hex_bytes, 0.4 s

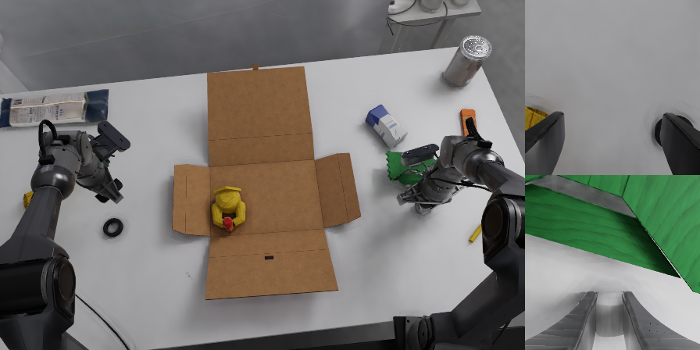R 348 862 331, 2 100 -8, 97 0 25, 17. L -378 778 359, -16 97 16, 74 22 -64, 65. Camera 875, -3 90 43, 100 3 0

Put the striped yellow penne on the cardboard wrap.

800800800800800800D8968C5F49058046FC9F964F
